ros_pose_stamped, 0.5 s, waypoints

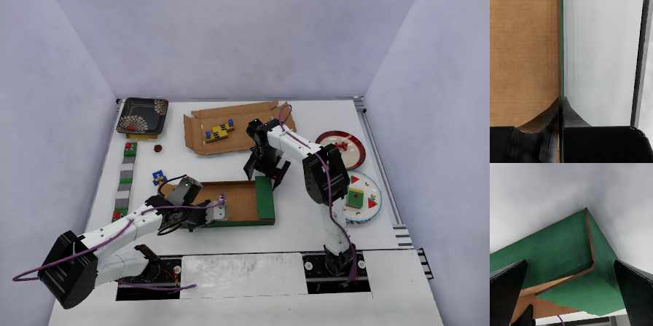R 298 -80 49, -10 -1 -99, -48 -87 6, 92. L 144 112 45, 3 -63 -78, -100 -2 -2, 3. Camera -158 4 953, 51 -2 -86, -3 -100 1
right_pose: {position: {x: 0.2985, y: -0.0803, z: 0.0485}, orientation: {x: 0.967, y: -0.250, z: -0.049, w: 0.018}}
right_gripper: {position: 0.0924}
left_pose: {position: {x: 0.1438, y: 0.1121, z: 0.0449}, orientation: {x: 0.671, y: -0.661, z: 0.246, w: 0.226}}
left_gripper: {position: 0.0026}

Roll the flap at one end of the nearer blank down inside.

right_pose: {position: {x: 0.3084, y: -0.0852, z: 0.0492}, orientation: {x: 0.948, y: -0.316, z: -0.040, w: -0.012}}
left_pose: {position: {x: 0.1440, y: 0.1119, z: 0.0410}, orientation: {x: 0.662, y: -0.674, z: 0.247, w: 0.214}}
left_gripper: {position: 0.0000}
